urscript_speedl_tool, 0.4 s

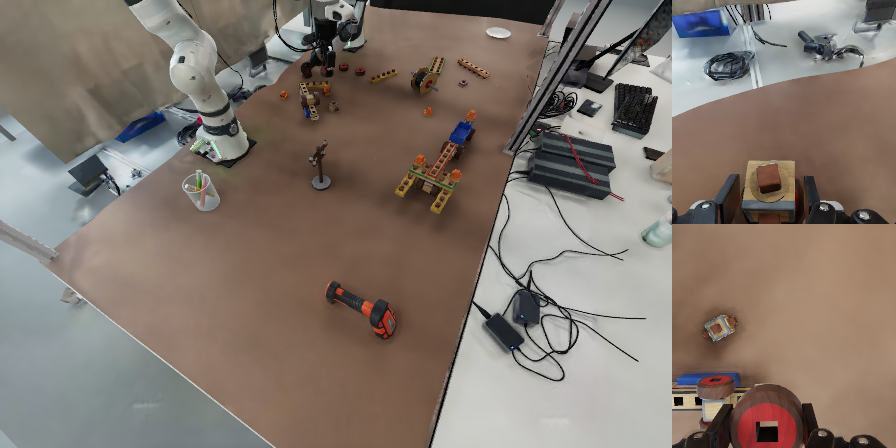R -40 532 1056, -1 100 0, 28 0 -96, 52. L -162 726 1462, -54 67 51, 69 0 72, 48. Camera 765, -1 83 56, 100 2 0

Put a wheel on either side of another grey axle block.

speedl(in_tool([0.000, 0.000, 0.000, 0.00, 0.00, 0.00]), a=5) # right
rq_move(221) # right
speedl(in_tool([-0.010, 0.006, -0.106, 0.01, -0.07, -0.03]), a=5) # left
rq_move(119) # left
